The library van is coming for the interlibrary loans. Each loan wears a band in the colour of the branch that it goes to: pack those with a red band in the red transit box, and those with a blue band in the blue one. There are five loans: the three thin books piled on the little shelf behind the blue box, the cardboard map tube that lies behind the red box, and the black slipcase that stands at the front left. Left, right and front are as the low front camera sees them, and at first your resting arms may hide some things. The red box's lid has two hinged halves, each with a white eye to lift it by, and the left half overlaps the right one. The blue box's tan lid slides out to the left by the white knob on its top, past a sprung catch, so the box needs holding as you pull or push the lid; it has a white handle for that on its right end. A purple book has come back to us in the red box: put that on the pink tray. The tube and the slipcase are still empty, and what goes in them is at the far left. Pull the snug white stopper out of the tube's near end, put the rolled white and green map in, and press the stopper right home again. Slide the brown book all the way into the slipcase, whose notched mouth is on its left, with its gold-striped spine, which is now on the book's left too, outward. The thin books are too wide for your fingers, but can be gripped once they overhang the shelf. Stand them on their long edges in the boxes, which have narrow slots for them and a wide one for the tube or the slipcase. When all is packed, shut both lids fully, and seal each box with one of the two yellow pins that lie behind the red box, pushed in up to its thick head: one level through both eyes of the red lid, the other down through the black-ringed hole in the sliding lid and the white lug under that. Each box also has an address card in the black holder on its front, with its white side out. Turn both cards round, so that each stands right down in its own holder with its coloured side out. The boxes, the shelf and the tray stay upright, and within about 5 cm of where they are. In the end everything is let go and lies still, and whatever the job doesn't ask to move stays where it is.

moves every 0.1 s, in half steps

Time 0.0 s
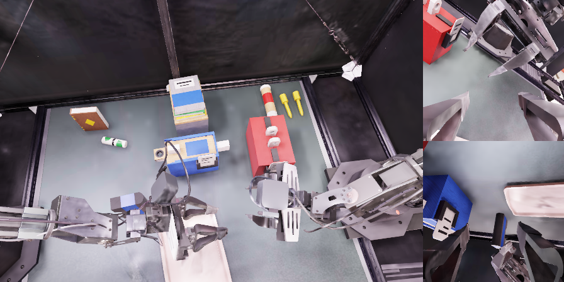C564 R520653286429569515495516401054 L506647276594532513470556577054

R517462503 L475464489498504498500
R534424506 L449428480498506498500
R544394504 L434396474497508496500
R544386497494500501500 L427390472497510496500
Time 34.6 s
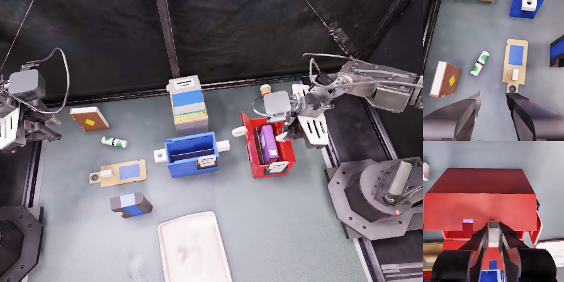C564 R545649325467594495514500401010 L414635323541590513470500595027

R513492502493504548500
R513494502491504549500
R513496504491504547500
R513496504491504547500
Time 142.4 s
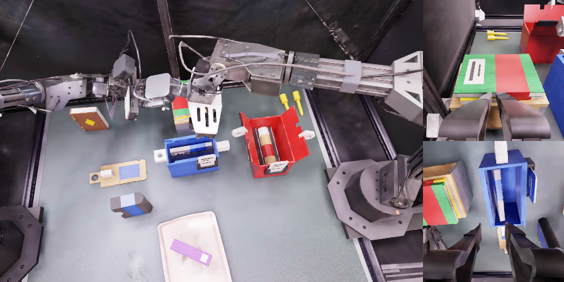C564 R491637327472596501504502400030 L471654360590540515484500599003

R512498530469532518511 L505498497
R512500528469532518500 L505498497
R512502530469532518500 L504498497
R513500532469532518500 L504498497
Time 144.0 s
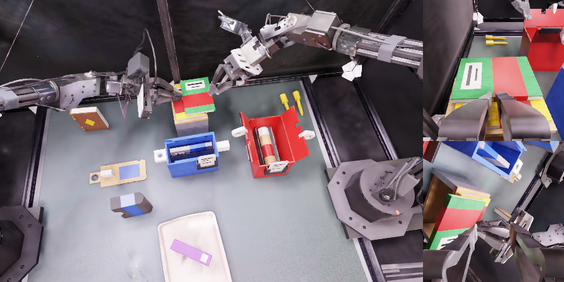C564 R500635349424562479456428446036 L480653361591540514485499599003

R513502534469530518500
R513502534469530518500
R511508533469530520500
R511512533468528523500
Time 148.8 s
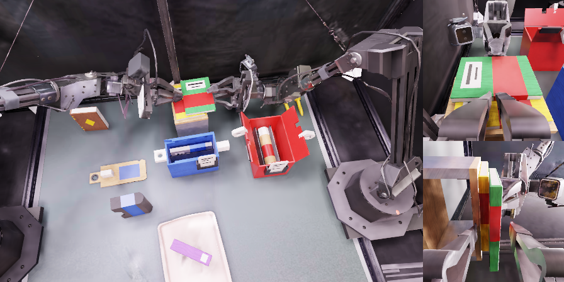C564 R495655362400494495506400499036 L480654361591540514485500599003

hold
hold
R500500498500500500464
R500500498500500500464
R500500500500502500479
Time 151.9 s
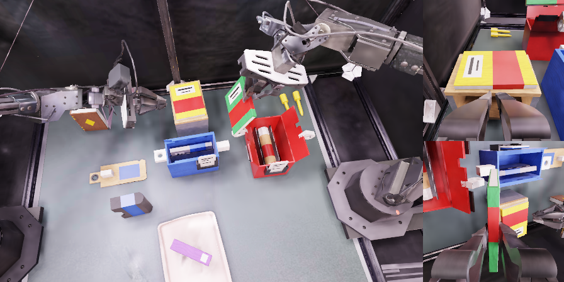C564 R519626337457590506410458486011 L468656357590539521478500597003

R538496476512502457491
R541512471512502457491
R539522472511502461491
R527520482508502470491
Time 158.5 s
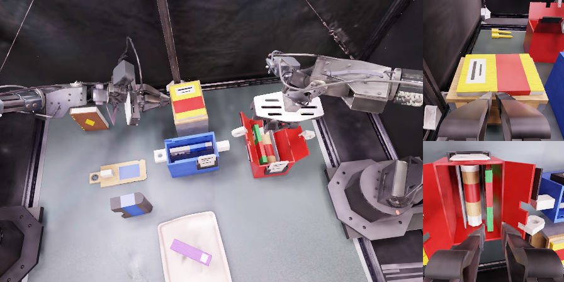C564 R533643327478597510403480486017 L471656359590540520478500598003

R463454542493498534500 L511500496
R452474554492500544519 L507500496
R449484559493502546519 L507498495
R446492556491500547511 L507500496
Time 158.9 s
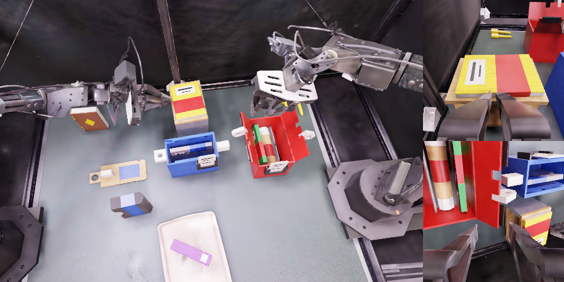C564 R527638335457590506410459485035 L471656359590540520479500598003

R449502553489500545500 L507498495
R449504553487502545500 L505498497
R449502553487502545500
R449500553487502545500 L508500500
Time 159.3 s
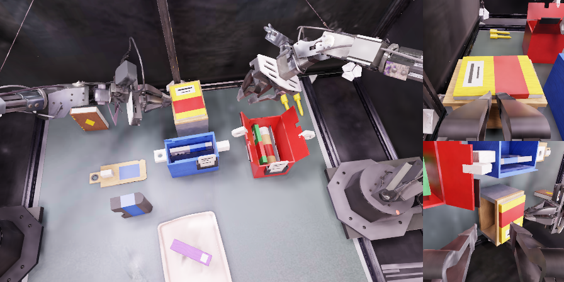C564 R517638346432573500428433485036 L472656359590540519479500598003

R450498555487502545500 L513500504
R453502550485502546500 L517502503
R454502548485500546500 L519500502
R458506543485500548500 L519502502
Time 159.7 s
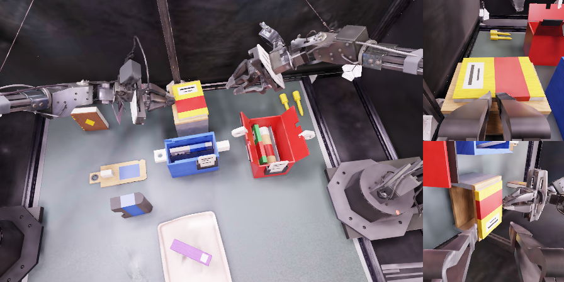C564 R510639355415552495448415489036 L475656359590540519479500598003

R461512540487500547500 L520500500
R468522533487500549500 L521500502
R474532525487502549500 L521500502
R485542515489502545500 L518502500
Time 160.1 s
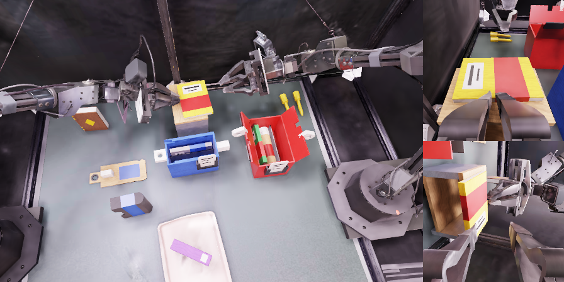C564 R505645361404527492474404493036 L478656360590540519479500598003

R491542508490502541500 L516502501
R495538505491502535500 L514502499
R498530502493502528500 L508502500
R500522500496500523500
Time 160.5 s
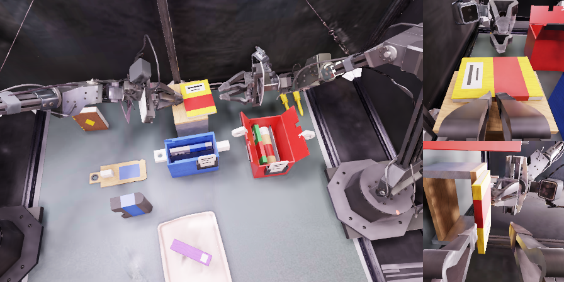C564 R504653361401509492492400497036 L480656360590540519479500598003

R500516500498500519500
R500512500497500515500
R498508500499500515500
R497504505501502514500
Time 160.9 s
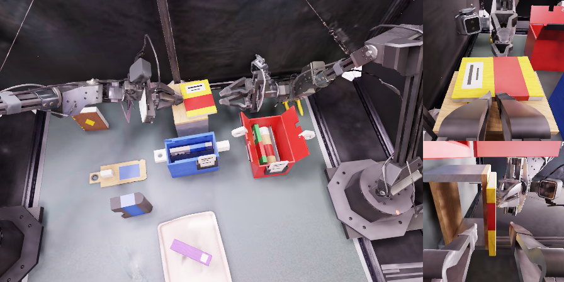C564 R504657361400502491498400499036 L480656360590540519479500598003

R497506505501502514500
R497504505501500514500
R498498502500500510500
R498492502501500506500
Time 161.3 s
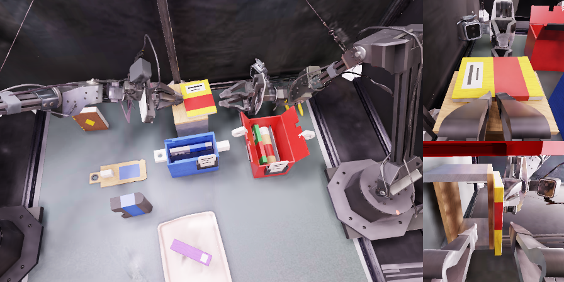C564 R504659361400497492503400501036 L480656360590540519479500598003

R498490502
R498490502
R498490502
R498490502
R498490502
R498492500
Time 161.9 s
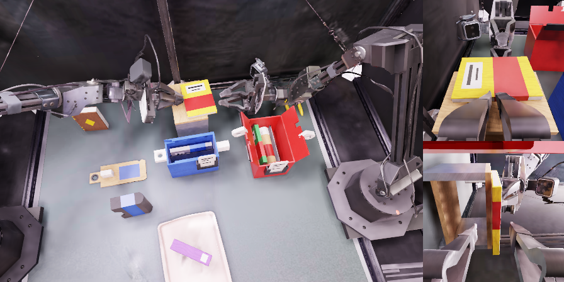C564 R504659361400495492505400500036 L480656360590540519479500598003

R498496500
hold
R498496500
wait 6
R486498501
R474498501
R467500496
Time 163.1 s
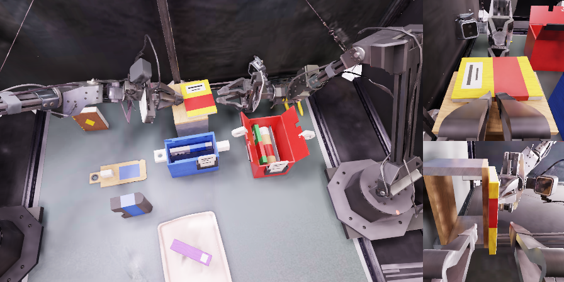C564 R503658362400495493506400498036 L480656360590540519479500598003

R476502494
R481504496
R483506497
R481508496
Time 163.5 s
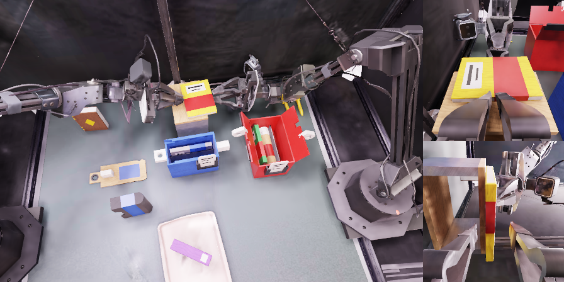C564 R499657362400494493506400498036 L480656360590540519479500598003

R479508496
R479508496
R481510496
R487510494
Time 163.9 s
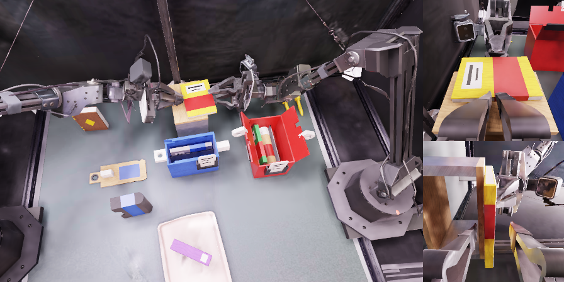C564 R496656362400494493506400498036 L480656360590540519479500598003

R493512495
R495512495
R497512496
R497510495
R497510495
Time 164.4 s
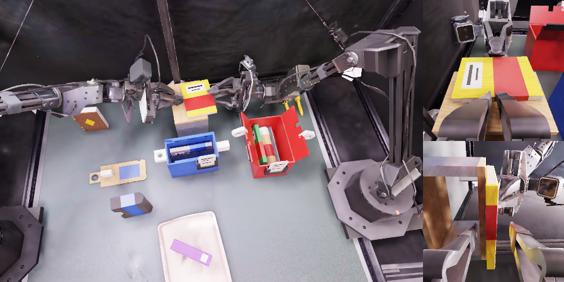C564 R495657362400494493506400498036 L480656360590540519479500598003

R497508495
R498504498
hold
hold
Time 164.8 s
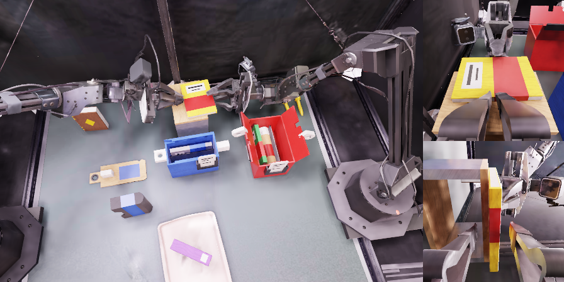C564 R495658362400495492505400499036 L480656360590540519479500598003

hold
R500500500502500502464
R500500500500500502464
R500498500502500502479
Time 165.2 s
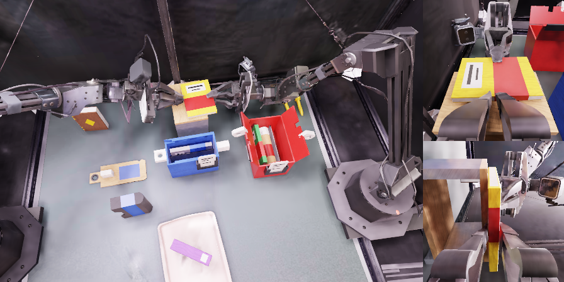C564 R495658362400494492506400500011 L480656360590539519479500598003

R500502500502500500490
R500502500502500500490
R500502500502500500490
R500472500 L489492496
R500442500 L476484494
R502424500 L470478494
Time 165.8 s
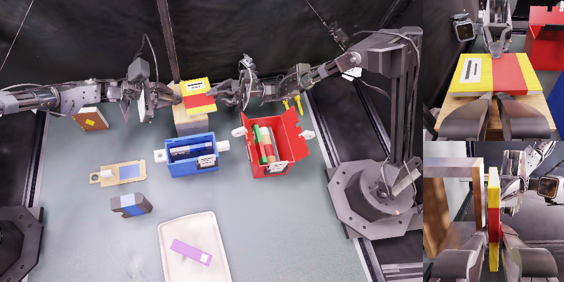C564 R495656362400496493504400499011 L479656360590540519479500598003

R509412492501500496491 L455484491
R514412487502500489491 L443492489
R516424487502500487491 L445494491
R525444483504502479491 L437486490
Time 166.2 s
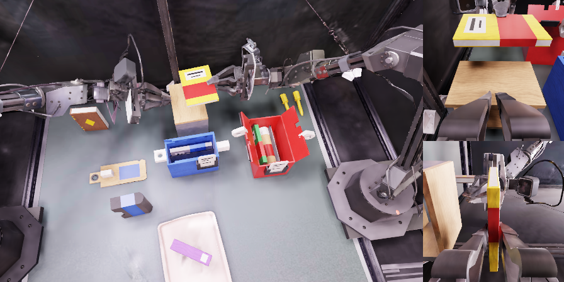C564 R496641360400502492498400498011 L471655358590540519479501598003

R536462477506502470491 L428476486
R533470483507502474491 L439476490
R532480487505504475491 L437470492502502500540
R535484489505504473491 L435462489502502500540
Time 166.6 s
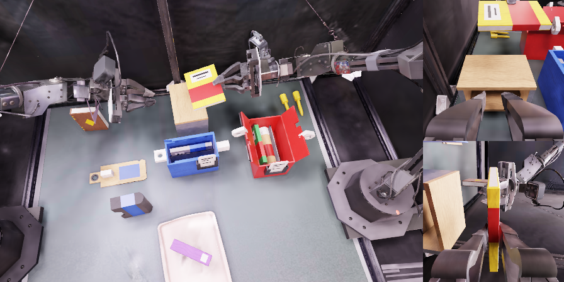C564 R501637356402520492481402494011 L460650357590540518480500598025

R536482487505506473491 L428454486502502500526
R538484486506506470491 L418468490500500500507
R538484486506504470491 L414484489500502498500
R536486485506504470491 L412496487
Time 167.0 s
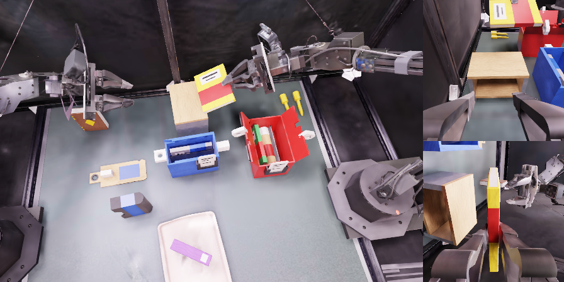C564 R507634354407537495463407491011 L447645356590539518481499598042

R535486483506504470491 L412502487
R533484481508502470491 L414504487502502498500
R531484484508502470491 L414506487
R530482486509502472491 L414508487499504496500
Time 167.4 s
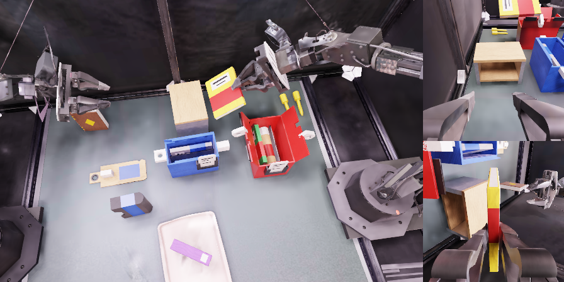C564 R512632350416554497446416489011 L432645355591538517482499598042

R530480488509504472491 L413506485
R530478488511504471491 L413508485499502496500
R530478488511502471491 L415508484
R531478490511502471491 L415508484499504496500
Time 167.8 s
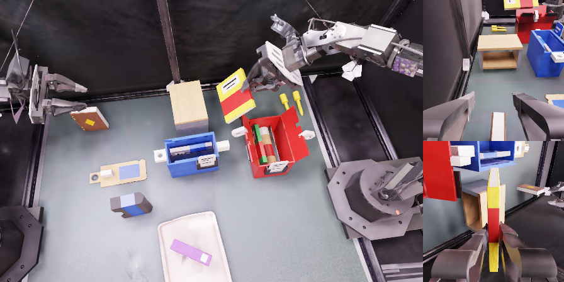C564 R518630346427569500432428487011 L417646353592536516484498599042

R531480490508504470491 L417508484
R531480490509504472491 L416510486499504496500
R530480488509504472491 L416512490
R531480490509504472491 L417510492
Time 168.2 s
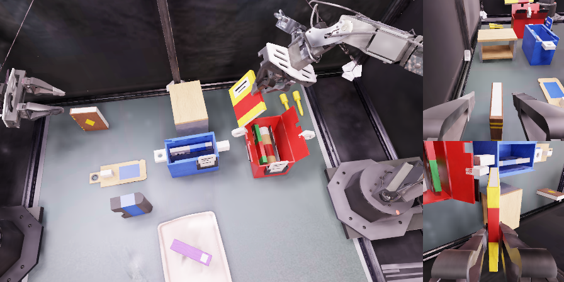C564 R524628343442581503419443485011 L402647351593535514486498599042

R534482487510504469491 L433536493499502496500
R536484487510504469491 L454560495
R532488487509504472491 L471566496
R532492487509504474491 L489570496
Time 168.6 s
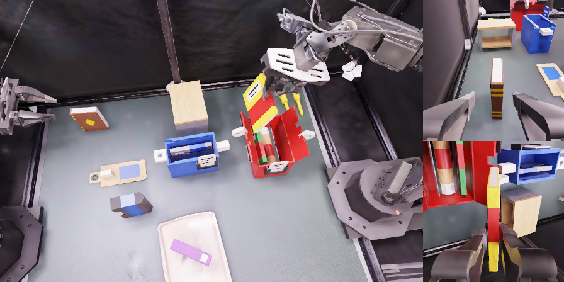C564 R530626339458590507410460483011 L394656350593534513487498599042

R536496487509504474491 L502578498
R538498484509504472491 L512584500
R547510478508506470491 L512556498
R550518474508506468491 L509526494
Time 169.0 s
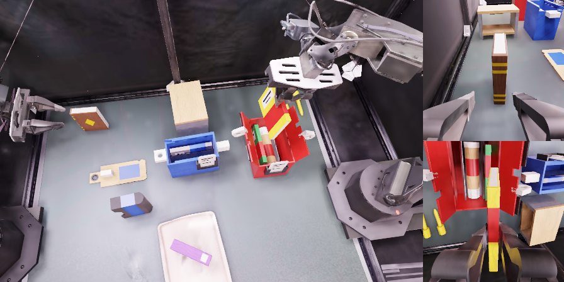C564 R538627334475596512404477482011 L394667351593534514486497599042

R545522479509506472491 L507510493
R534532485506504478491 L505506493
R525536493503504485491 L505506493
R520536496502504489491 L505504493
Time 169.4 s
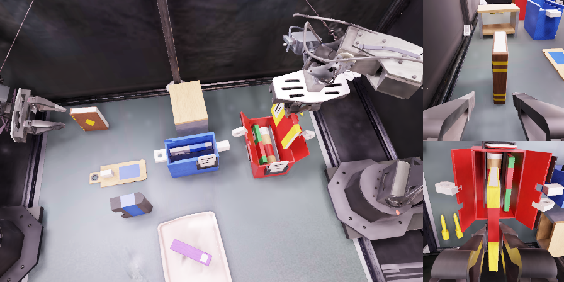C564 R543632331487598514402489482011 L395667351593534514486497599042

R516532497502506491491 L505504493
R510526498503506493491 L505502493
R510522498503504495491 L503502495
R508520500503504495491
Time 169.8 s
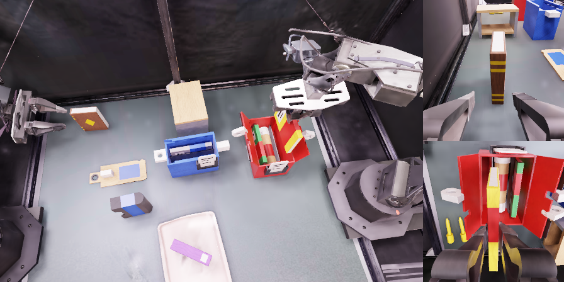C564 R545635330490598515402493482011 L395668351593534514486498599042

R508520500503504495491
R508520500503504495491
R506516501501504496491
R503512504
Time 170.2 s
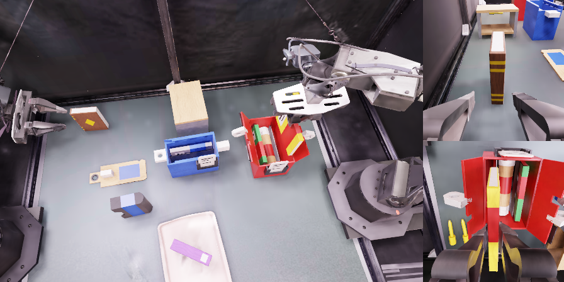C564 R546637329492598516402495482011 L395668351593533514486498599042

R501508504
R501508504
R501508504
R501508504
R501506506
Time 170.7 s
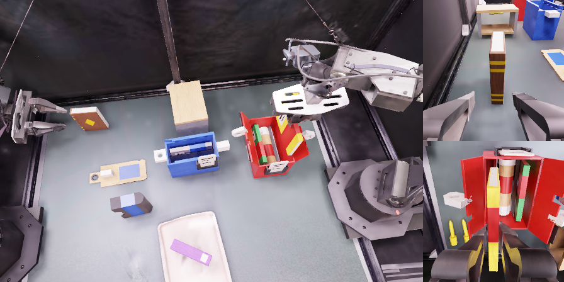C564 R546638329493598516402496483011 L395668351593533514486498599042

R502506502
hold
hold
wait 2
R500512502501504496491
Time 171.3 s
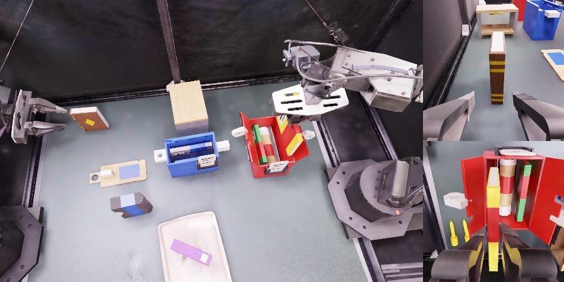C564 R546639329494598517401496484011 L395668351593533514486498599042

R498526502502506489491
R498548500500502492491
R498562498501500494491
R496566501501500496491
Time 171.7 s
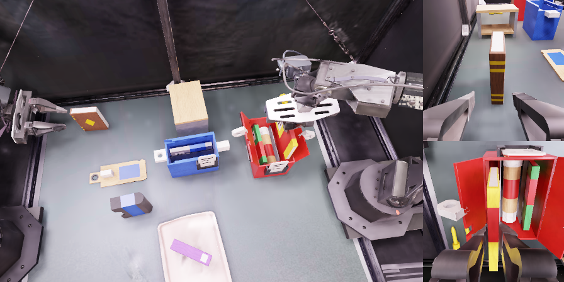C564 R546647330499599517401501487011 L395668351593533514486498599042

R496562499501500494491
R497542496
R495534497502498491491
R496532499502498487491
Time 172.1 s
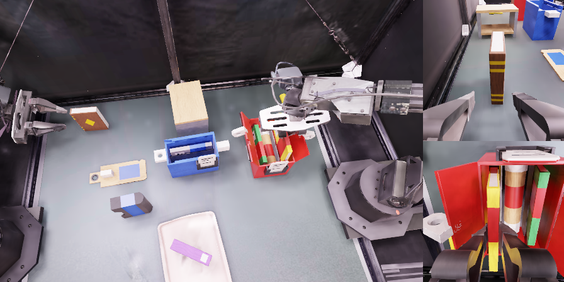C564 R546655330502598518401505487011 L395668351593533514486498599042

R496530499502498487491
R496518499502500491491
R494512499503498493491
R494510499
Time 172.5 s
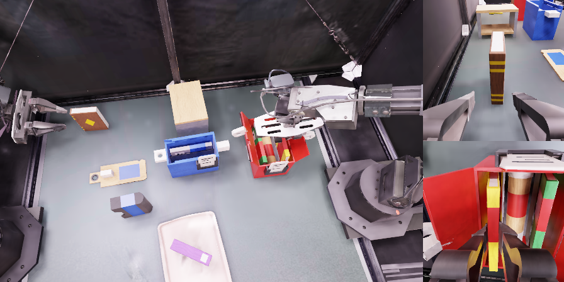C564 R546660329510598518402513486011 L395668351593533514486498599042

R494510501501500496491
R494510501501500494491
R494512501503500493491
R492510502503500493491
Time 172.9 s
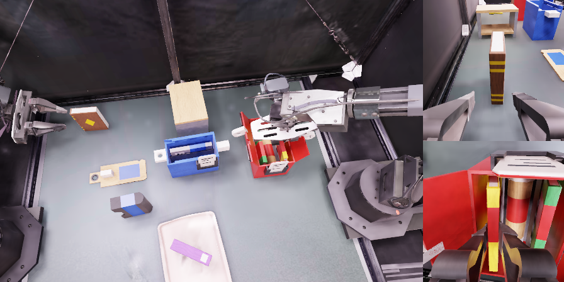C564 R545663329514597519402517486011 L395668351593533514486498599042

R494504501
R496498501
R496494501
R496494501
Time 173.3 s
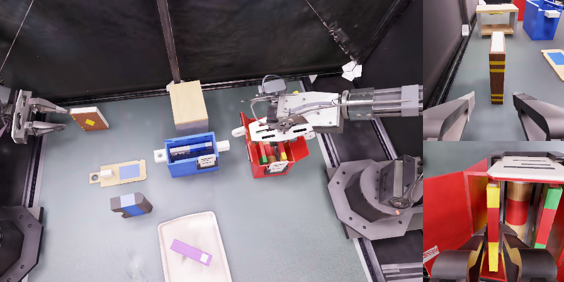C564 R545664329515597519403518486011 L395668351593533514486498599042

R496494503
R498496500
R498496500
R498496500
R498498500500500502514
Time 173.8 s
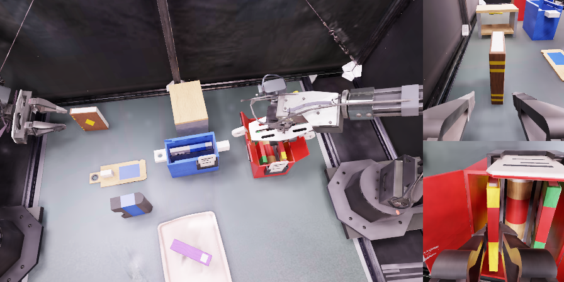C564 R545663329516597520403518486011 L395668351593533514486498599042

R498498500500500502507
hold
hold
hold
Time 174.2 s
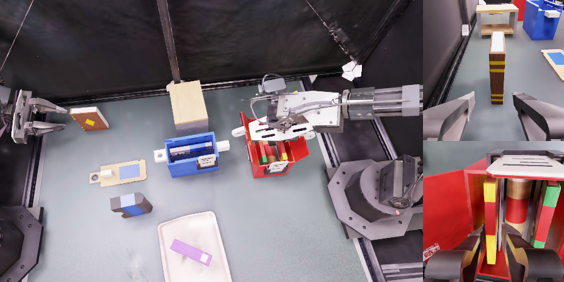C564 R545663329515597520403518486017 L395668351593533514486498599042

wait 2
R494456489
R488410480
R478382472500498500500
R473376469498494502500
